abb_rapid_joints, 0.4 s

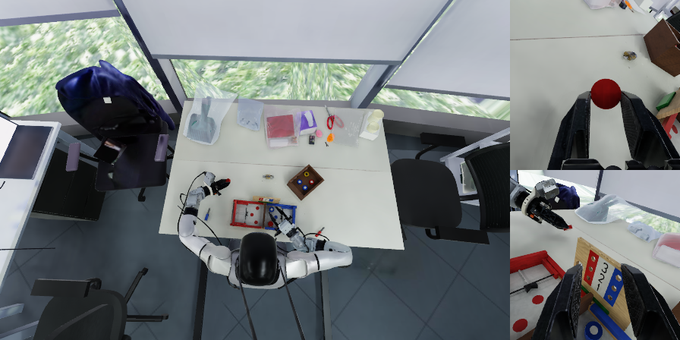R joints -34 -84 87 -39 22 -32 -41, 214 -64 136, 75 66 -3, 65 -73 22, 33. L joints -49 64 -51 35 -83 17 -51, 362 171 60, 54 -77 -34, -58 -63 52, 25. Camera 70 26 1122, 32 0 -95, 5 -100 1
T_ROB_R: MoveAbsJ [-34.1,-83.9,87.2,-39.4,21.8,-32.2,-41.2], vmax, fine, tool0;
T_ROB_R: g_MoveTo 33.0;
T_ROB_L: MoveAbsJ [-48.6,63.5,-51.3,35.3,-82.6,17.3,-51.0], vmax, fine, tool0;
T_ROB_L: g_MoveTo 25.1;

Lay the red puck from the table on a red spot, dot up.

T_ROB_R: MoveAbsJ [-34.3,-82.3,84.4,-32.6,11.3,-37.6,-43.0], vmax, fine, tool0;
T_ROB_R: g_MoveTo 32.4;
T_ROB_L: MoveAbsJ [-48.7,59.0,-48.2,28.3,-86.2,15.9,-52.0], vmax, fine, tool0;
T_ROB_L: g_MoveTo 0.0;
